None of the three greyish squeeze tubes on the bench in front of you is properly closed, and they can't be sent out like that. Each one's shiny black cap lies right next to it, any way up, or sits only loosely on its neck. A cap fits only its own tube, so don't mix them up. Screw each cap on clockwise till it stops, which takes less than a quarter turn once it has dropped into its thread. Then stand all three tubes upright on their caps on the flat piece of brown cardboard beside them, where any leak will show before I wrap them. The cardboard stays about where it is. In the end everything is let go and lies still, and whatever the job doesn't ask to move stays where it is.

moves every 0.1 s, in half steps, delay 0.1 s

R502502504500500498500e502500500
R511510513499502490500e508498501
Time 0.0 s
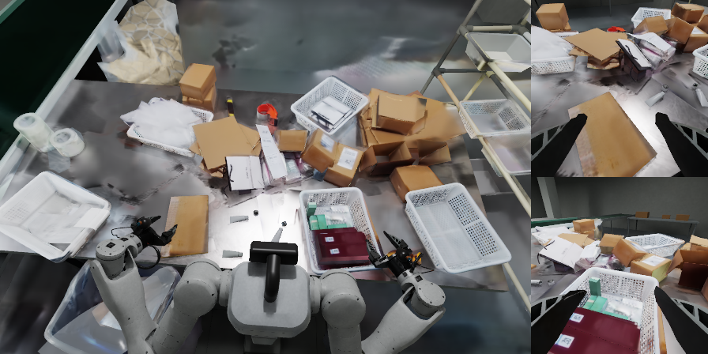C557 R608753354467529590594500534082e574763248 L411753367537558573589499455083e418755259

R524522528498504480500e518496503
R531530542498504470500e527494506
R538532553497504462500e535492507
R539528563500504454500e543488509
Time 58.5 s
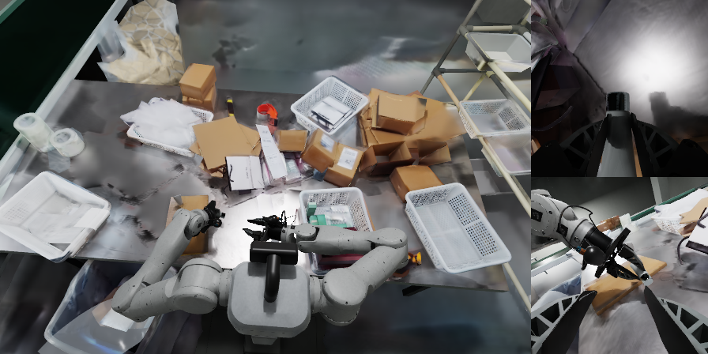C557 R483783376408524530537539584059e610729333 L449807400529581551467559426026e398749294

L427522540523504538490e498498500
L431514537523508538490e498498498
L434510535523508540490e498498500
L442508531521512541490e498498500
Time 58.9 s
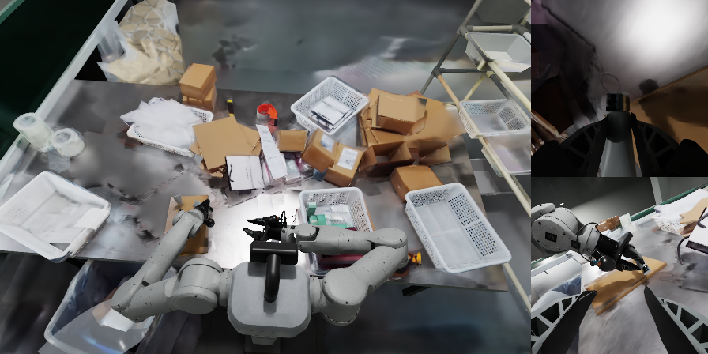C557 R483783376408524530537539584059e610729333 L433810409507575566447558439026e398749294

L450504528519516541490e498498500
L458500525519516541490e498498500
L467500521519518539490e498498500
L475500518517520537490e498498498
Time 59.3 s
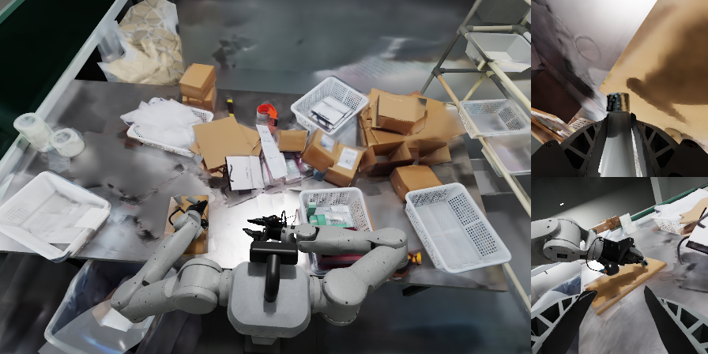C557 R483783376408524530537539584059e610729333 L423810416493563577424547455026e397749294

L481502513513522535490e498498500
L489502511511522533490e498498500
L493502509509522533490e498498500
L500506504508522531490e498498500
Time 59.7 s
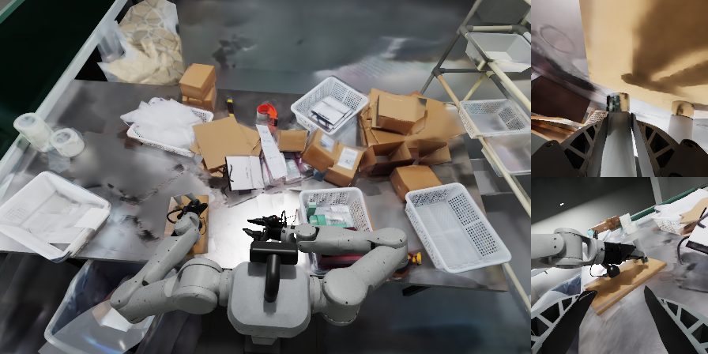C557 R483783376408524530537539584059e610729333 L419809419491552585406525475026e397748294

L502506504508520527490e498498500
L504508500504518524490e500498500
L506508500504516520490e500498500
L506508500503516518490e500498500
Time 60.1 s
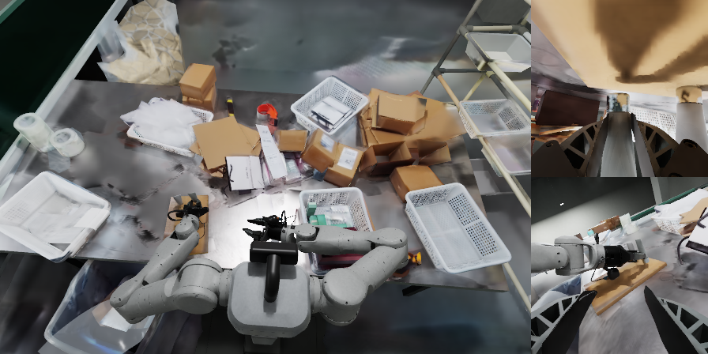C557 R483783376408524530537539584059e610729333 L420809420494546588401510488026e397748294

L506508498501512514490e500500500
L504506498501508510490e500500500
L504506498500506506490e500500500
L502504498e500500500
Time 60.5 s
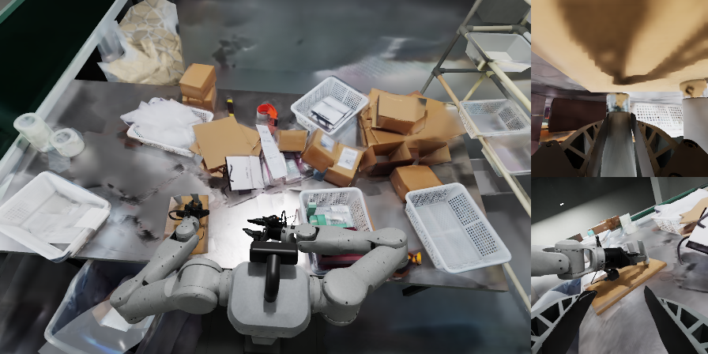C557 R483783376408524530537539584059e610729333 L421810420496544590400500496026e397748294

hold
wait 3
L502504500
L500506500
L500504500
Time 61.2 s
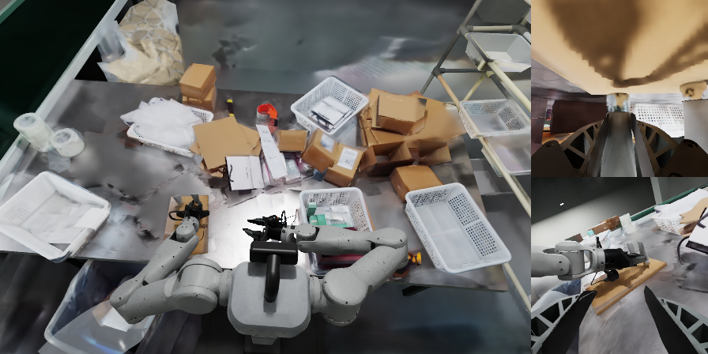C557 R483783376408524530537539584059e610729333 L421812420497545589400500497026e397748294

L500502502
L500504502
hold
L502502502
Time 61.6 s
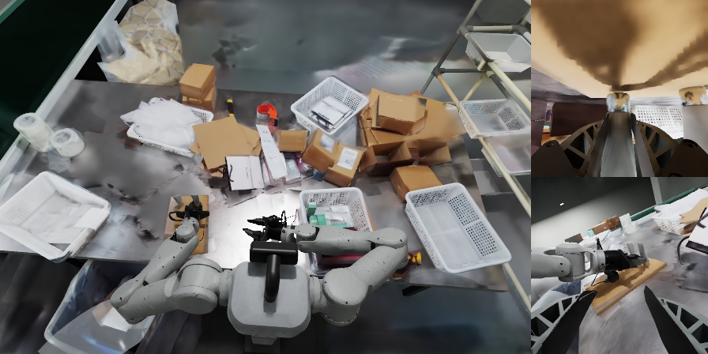C557 R483783376408524530537539584059e610729333 L421812419497545589400500497026e397748294

L502502504
L500504502
L500502502
L500504502
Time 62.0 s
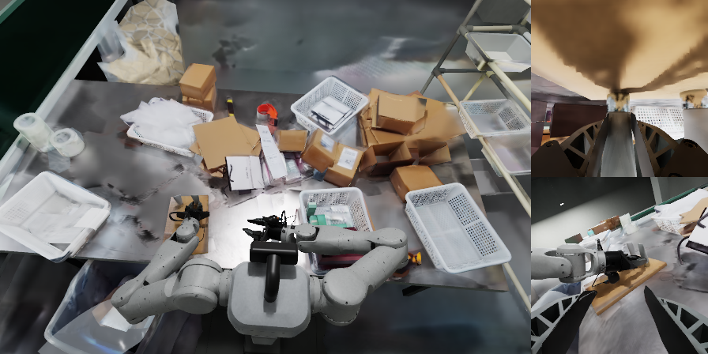C557 R483783376408524530537539584059e610729333 L421813419497545589400500497026e398749294

L500504502
L500504504
L500504502
L500500500
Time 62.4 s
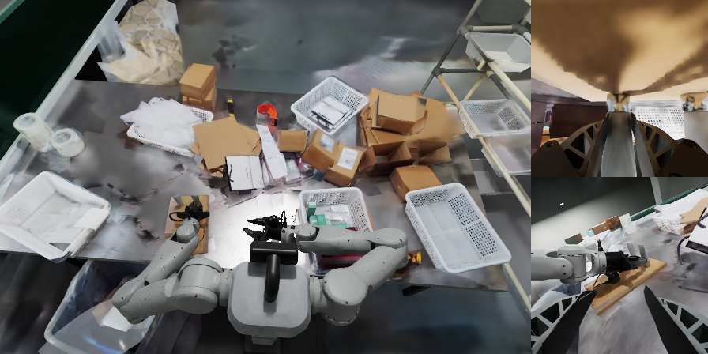C557 R483783376408524530537539584059e610729333 L421814420497544590400500497026e398749294

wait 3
L500500500500500500530
L500500500500500500530
L500498498500500500523
L500498496500500500505
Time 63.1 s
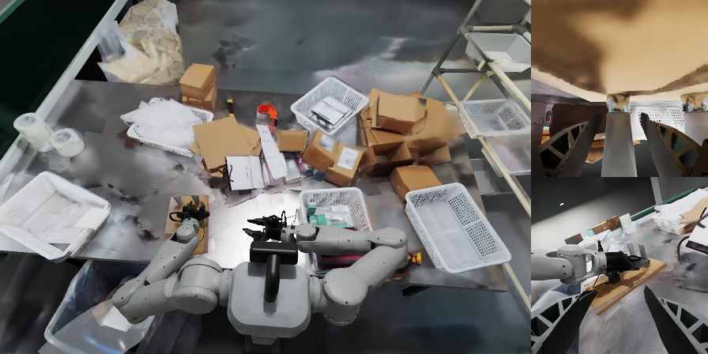C557 R483783376408524530537539584059e610729333 L421814420497544590400500497051e398749294

L499490490
L501484482
L501466466
L500452452
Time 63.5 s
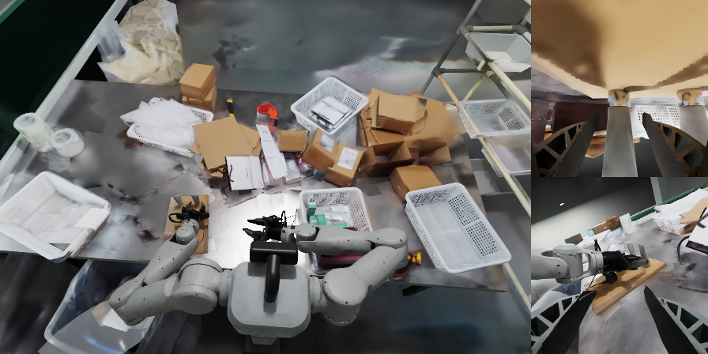C557 R483783376408524530537539584059e610729333 L421811417497544590400500496054e396745292

L502430452
L503416456
L504406470
L504410478
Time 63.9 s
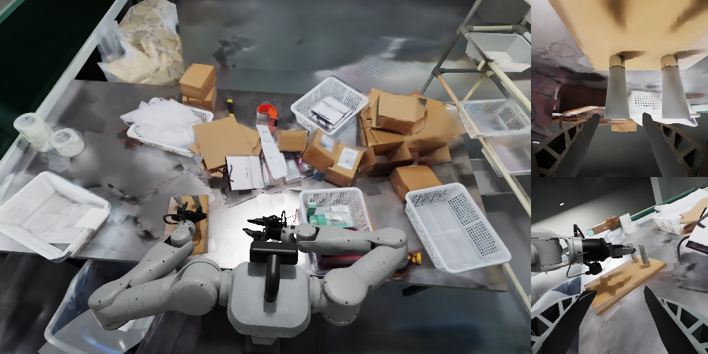C557 R483783376408524530537539584059e610729333 L421794409496544590400500496054e389731288

L503434486
L499456490
L500480496
L500492500
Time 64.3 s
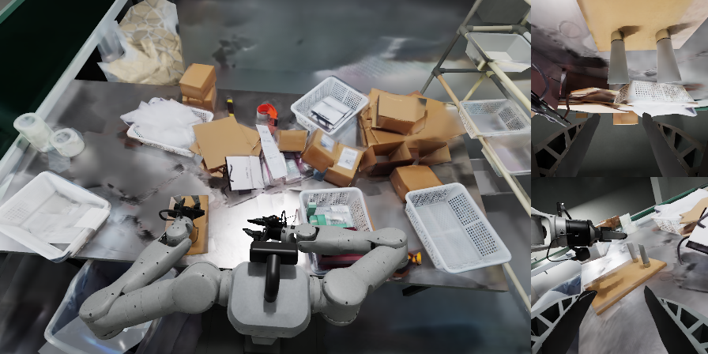C557 R483783376408524530537539584059e610729333 L421782407497545589400499497054e389725282

hold
hold
R496498500502498500500e498500502
R488490499510492501500e493500509
R478476496522482504500e487498517
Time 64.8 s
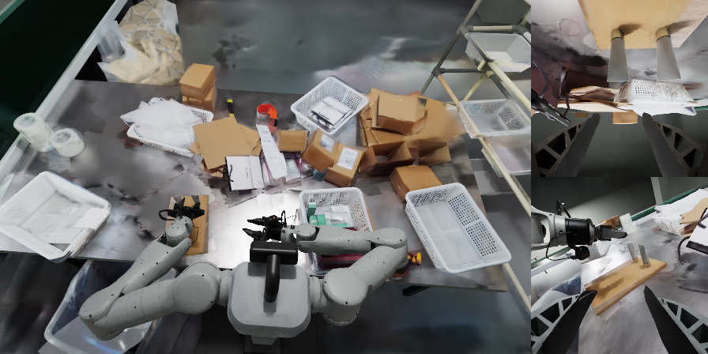C557 R482783376407523529536538585059e609729334 L421782407497545589400499497054e389726281

R471468492533472508500e480496526
R467470483541462507500e474494532
R468478470546454502500e469492536
R473488458552446498500e465488539
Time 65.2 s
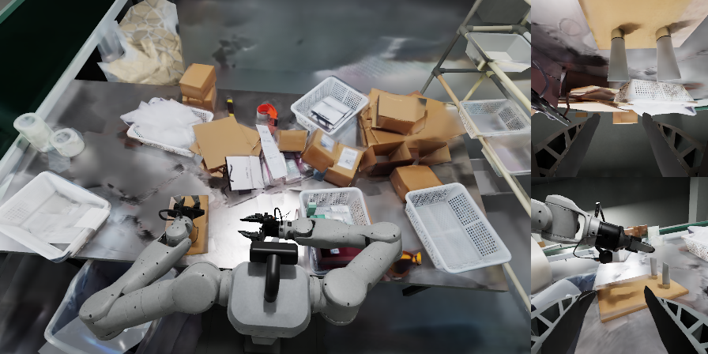C557 R475776370401513506507510599059e604728340 L421782407497544590400499497054e389726281

R484508449558438496500e459486541
R502532448559432489500e453484544
R527560456561428479500e451480542
R550580472560426471500e449476540
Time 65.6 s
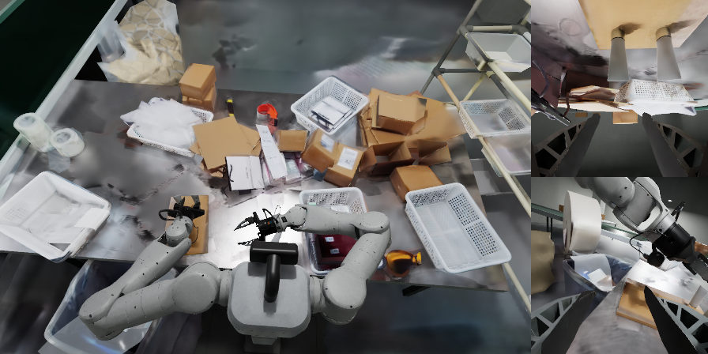C557 R474781359408524469463474589059e596725348 L421782407497544590400499497054e389726281

R574592500560428465500e445474538
R595596531559430459500e444474534
R613590562557434454500e446474530
R619572589552440452500e448474526
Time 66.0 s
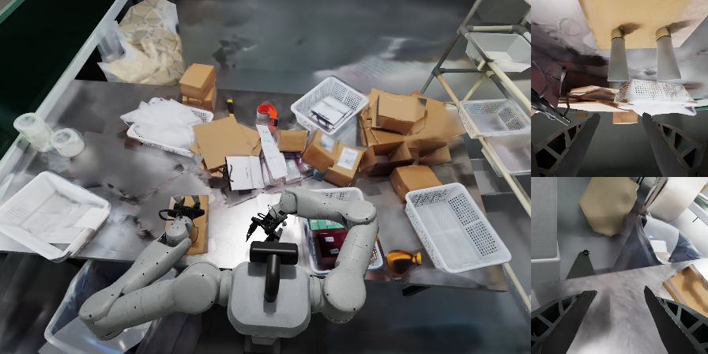C557 R496804361453570446412465531059e584720356 L421782407497544590400499497054e389726281

R619550609548446450500e450474522
R611526616544456450500e455476517
R597504613539464457500e463476513
R580490600531472465500e471480510
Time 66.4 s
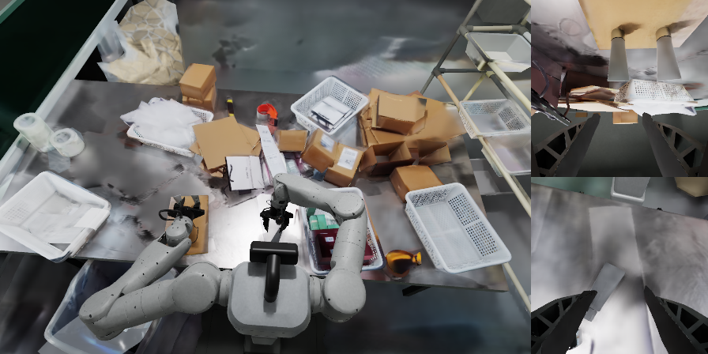C557 R518811381495592462401492493059e575716360 L421782407497544590400500497054e389726281

R558486578524480472500e477486508
R534488546513490483500e486492503
R509494517504496494500e494496502
R502498506
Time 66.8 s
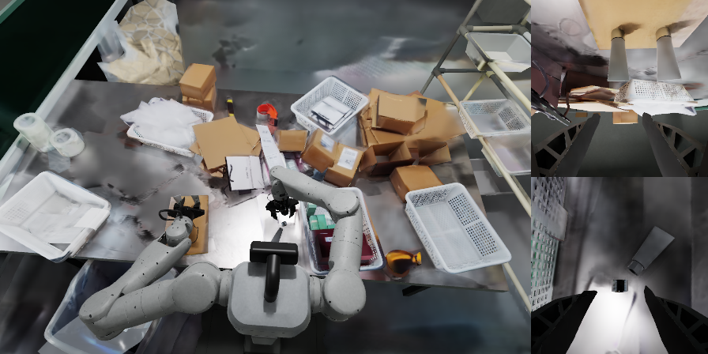C557 R528809394515596476402510481059e571714361 L421782407497544590400500497054e389726281

hold
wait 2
R502526500502498500500e498514500
R506574496502492500500e490540499
R507588485498490500500e484548497
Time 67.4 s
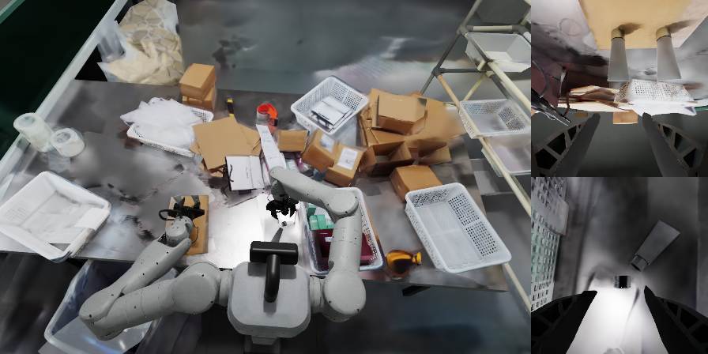C557 R529815395516596479403511478059e570716361 L421782407497544590400500497054e389726281

R503548486496494500500e490528499
R500510496
hold
hold
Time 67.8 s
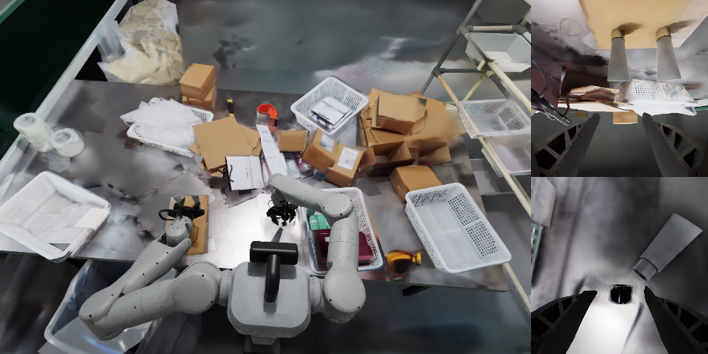C557 R529821393517596477404511475059e568720361 L421782407497544590400500497054e389726281

hold
R498504500500500500460
R500508498500500500460
R500506498500500500460
R500502498500500500474
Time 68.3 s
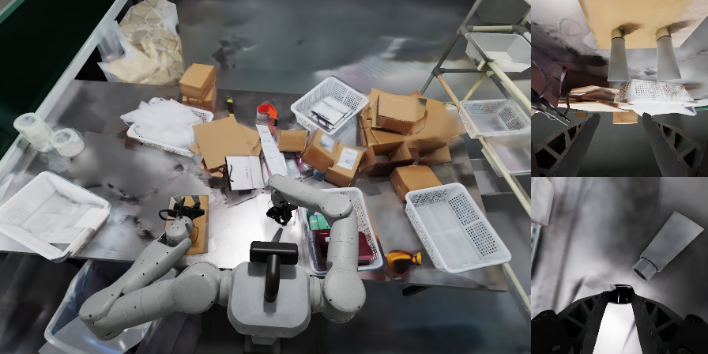C557 R529822393517596478404511475025e568721361 L421782407497544590400500497054e389726281

R500500498500500500476
R500500498500500500476
R500500498500500500476
hold
R500490496
R502480494
R504474494507504508490
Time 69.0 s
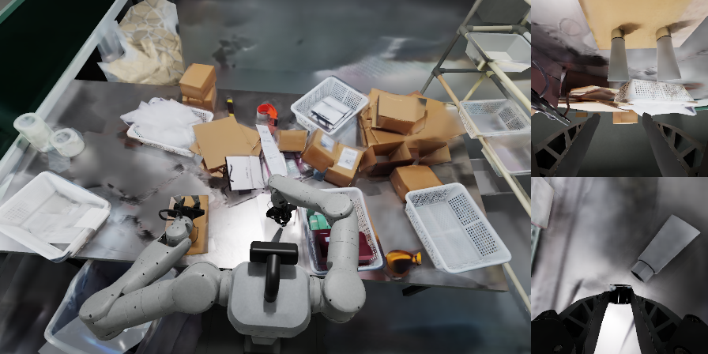C557 R529820392516596477404511475025e571719360 L421782407497544590400500497054e389726281

R506476494513508513490
R503470488517510519490e579462478
R499466484522510524490e588462469
R505464484524510524490
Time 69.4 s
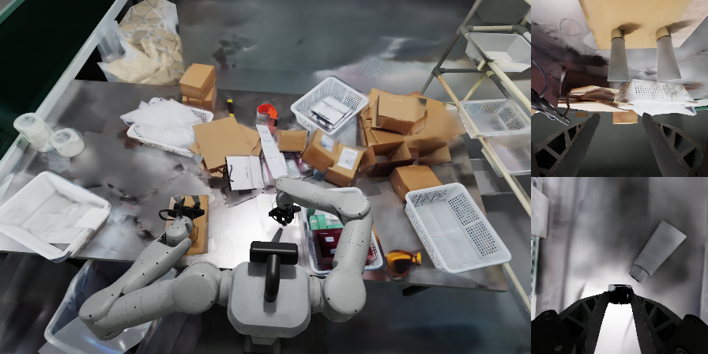C557 R529816391504599487402502483025e582714357 L421782407497544590400500497054e389726281

R504464480524510524490
R500462478524510524490
R500464476524512526490
R500464478524512526490
